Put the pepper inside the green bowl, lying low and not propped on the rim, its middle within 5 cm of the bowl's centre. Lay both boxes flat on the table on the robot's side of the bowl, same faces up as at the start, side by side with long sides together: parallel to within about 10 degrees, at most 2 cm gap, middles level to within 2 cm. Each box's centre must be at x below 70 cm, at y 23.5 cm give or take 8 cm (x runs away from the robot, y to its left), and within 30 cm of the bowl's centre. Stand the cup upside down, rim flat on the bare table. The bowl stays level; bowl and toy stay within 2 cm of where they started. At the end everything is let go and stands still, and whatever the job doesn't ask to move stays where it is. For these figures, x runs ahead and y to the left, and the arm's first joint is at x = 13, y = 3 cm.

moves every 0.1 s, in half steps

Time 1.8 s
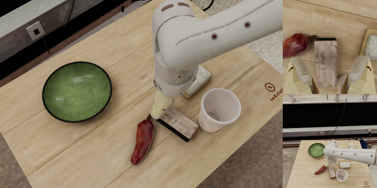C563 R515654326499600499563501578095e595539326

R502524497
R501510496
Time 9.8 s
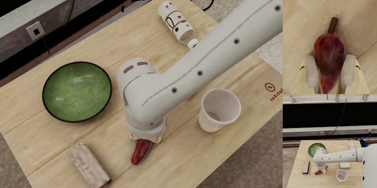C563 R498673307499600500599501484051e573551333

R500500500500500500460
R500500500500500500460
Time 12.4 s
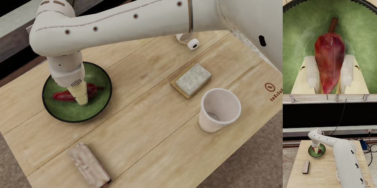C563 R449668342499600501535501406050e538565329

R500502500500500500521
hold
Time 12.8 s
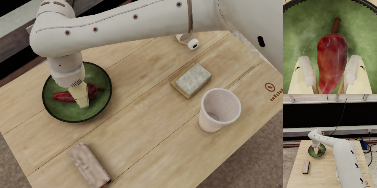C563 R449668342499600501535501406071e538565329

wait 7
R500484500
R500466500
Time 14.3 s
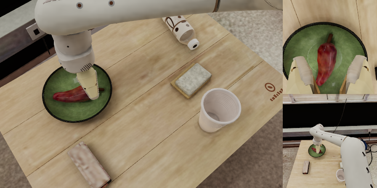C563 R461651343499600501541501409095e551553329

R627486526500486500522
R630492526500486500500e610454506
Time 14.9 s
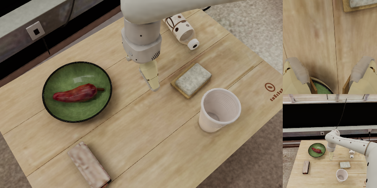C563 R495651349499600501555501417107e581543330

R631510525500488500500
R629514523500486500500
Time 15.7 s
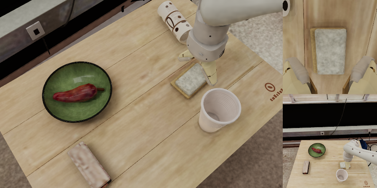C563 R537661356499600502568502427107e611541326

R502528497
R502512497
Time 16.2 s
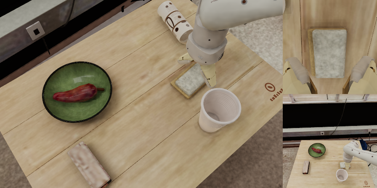C563 R537663355499600501568501427107e611542327

hold
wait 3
R500516500497502500500
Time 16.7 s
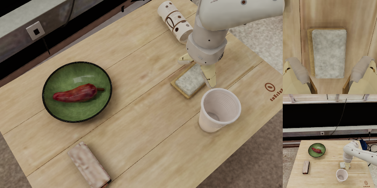C563 R537664355499600501568501427107e611542327

R500532500
R500536500
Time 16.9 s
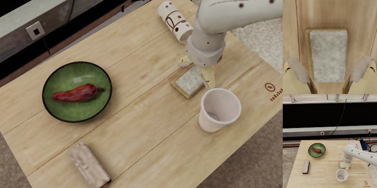C563 R537667355499600500568501426107e610544328

R500532500
R500518500500500500460
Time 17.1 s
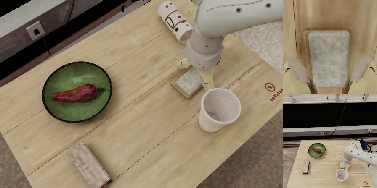C563 R537670355499600500568501426101e610546329

R500506500500500500460
R500500500500500500460
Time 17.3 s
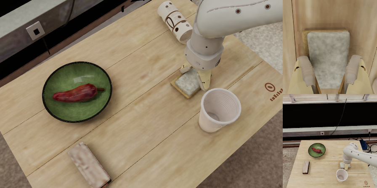C563 R537670355499600500568500426074e610546329

R500500500500500500460
R500500500500500500460
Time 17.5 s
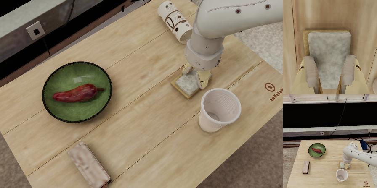C563 R537670355499600500568500426055e610546329

R500500500500500500460
R500500500500500500460
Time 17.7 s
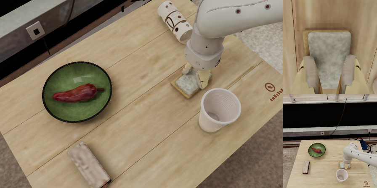C563 R537670355499600500568500426055e610546329

R500500500500500500460
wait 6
R500484500
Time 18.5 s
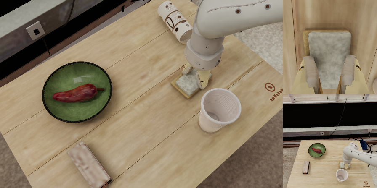C563 R537670355499600500568500426055e610546329

R500470500
R491456495502494501490
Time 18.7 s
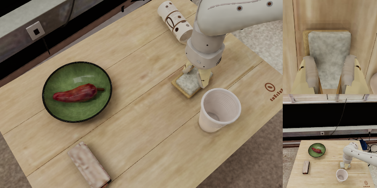C563 R537668355499600499568500426055e610545329

R485452490502490501490
R456460465502470501490
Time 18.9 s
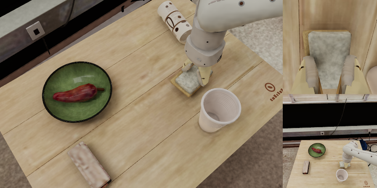C563 R535663353499600500572501431055e609542327

R431468443502452501490
R408476422500442500490
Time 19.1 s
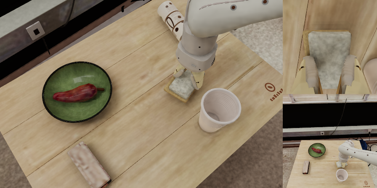C563 R527660346499600500584501446055e605541327

R405478417500436500490
R400482413500434500490
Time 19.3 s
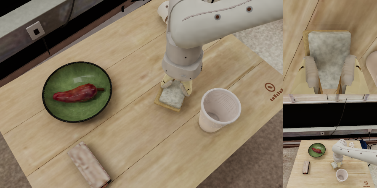C563 R518659338499600499594500467055e597541328

R400484413502434501490
R399486412502434501490
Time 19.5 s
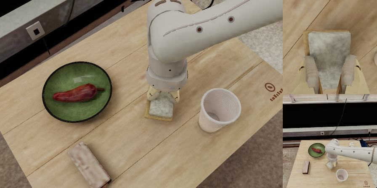C563 R508658329499600499600501490055e589541329

R400486411500434500490
R400490411500434500490
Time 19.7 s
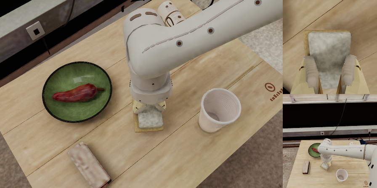C563 R499656320499600500599501514055e579541329

R400496411500434500490
R404502412500436500490
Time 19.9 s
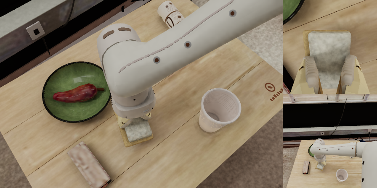C563 R492656314500600500595500532055e572542328

R406504413500438500490
R430514434498454499490
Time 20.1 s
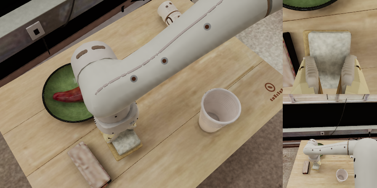C563 R481657304500600499583501555055e560545327

R450524450498468499490
R479540478500486500490
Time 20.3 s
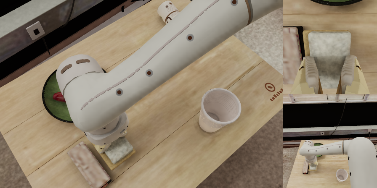C563 R477660300500600499578501563055e554547327

R493550492
R504544501
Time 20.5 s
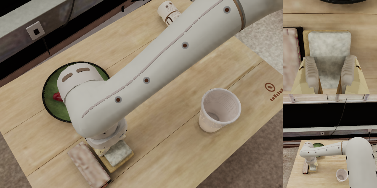C563 R476664300499600499578501563055e553549327

R501534498
R500526500
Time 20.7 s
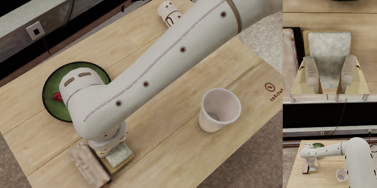C563 R476668300500600499578501563055e551551328

R501522498
R501512498500500500514
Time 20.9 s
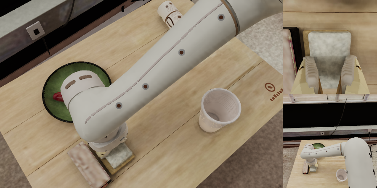C563 R476669300500600499578501563055e551552328

R500504500500498500510
R500500500500500500507
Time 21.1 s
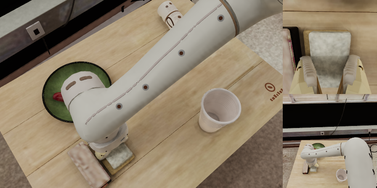C563 R477670300500600499577501563065e551552328

hold
hold
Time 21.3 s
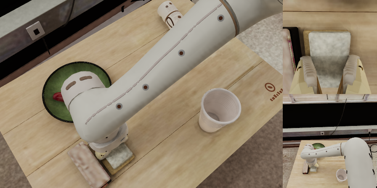C563 R477670299500600499578501563065e551552328

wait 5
R500482500
R500464500
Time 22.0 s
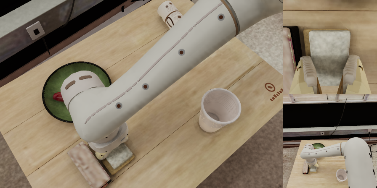C563 R477668299500600499578501563065e551551328

R509436505501506506500
R518420506501514511500
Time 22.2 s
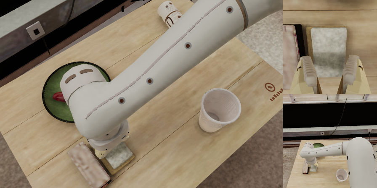C563 R477664299499600499579502562065e553549327

R547416514503536525540
R572422519503554535540
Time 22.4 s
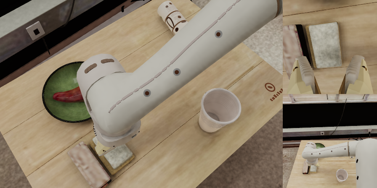C563 R480656298491600499585508552079e563542326

R589432529500560538540
R589438527496558540540
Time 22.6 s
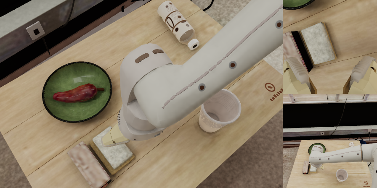C563 R489649300477597502592521532111e581535324

R589448527492556539536
R589454527489554540519
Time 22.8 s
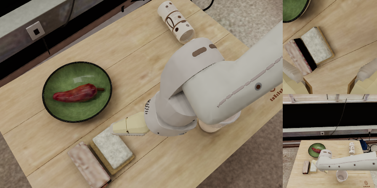C563 R499643302460592505592539507144e603529317

R585462524486550537505
R583466525483548538500
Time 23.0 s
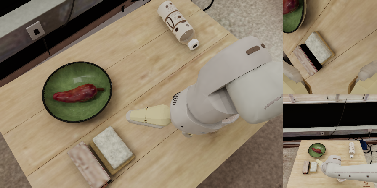C563 R505640304452587507587549493146e615527312

R578470524481546536500
R579474522480544535500
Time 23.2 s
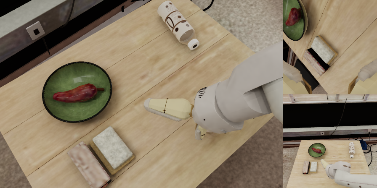C563 R514636306439579510574561471146e633526302

R576476520476540537500
R579480519472540539500
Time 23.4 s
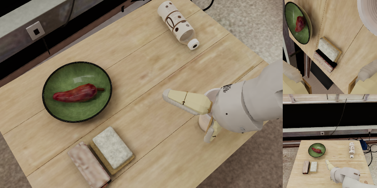C563 R521634307430570512560567456146e646529294

R589482522462544544500
R595482522456544549500
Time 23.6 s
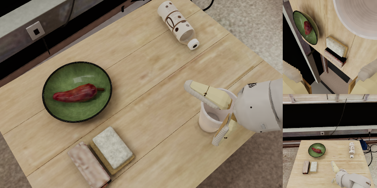C563 R529631309420559513540568439146e657532285

R600492525454542548500
R595496524454536548500e497460478
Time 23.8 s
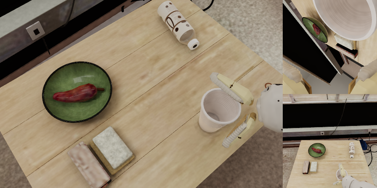C563 R536629310414548515522563426146e661531279

R595506524450530547500
R594514520445524551500
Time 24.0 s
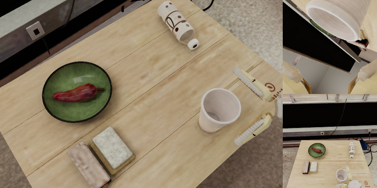C563 R548628314406530518498546411146e660530282

R588536518441518553500
R585556519439514554500
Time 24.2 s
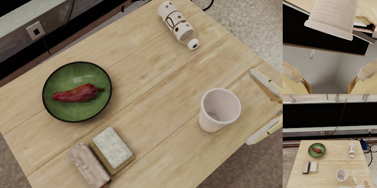C563 R555630315403518519487531406146e662534288

R556580516451508543500
R528600512465502528500
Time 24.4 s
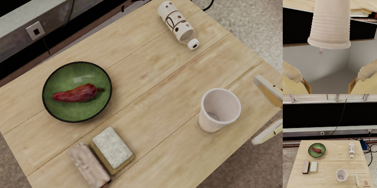C563 R562639318402503520481507402146e664550299

R505580507480500515500
R496560502491500505500
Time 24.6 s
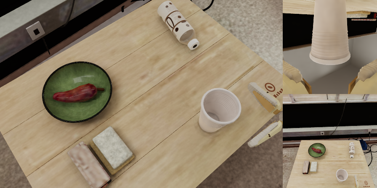C563 R563647318402500519481501402146e664560305

R496526499
R498510499
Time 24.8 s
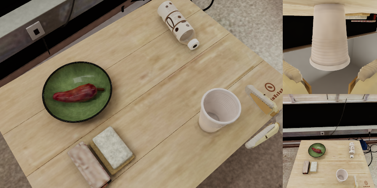C563 R562649318402500519481500402146e664563307

hold
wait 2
R490510503
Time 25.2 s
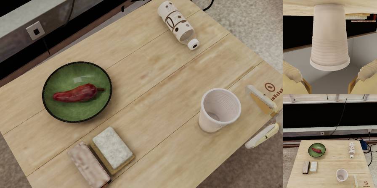C563 R562649318402500519481500402146e664563307

R483520505
R465534506
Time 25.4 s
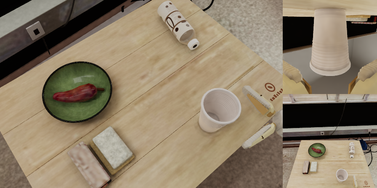C563 R560652319402500520480500402146e663567309

R450544509
R447536506
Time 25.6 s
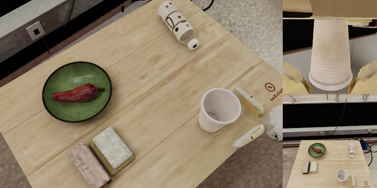C563 R555656320402500520480500402146e662572312

R455526505
R468514505
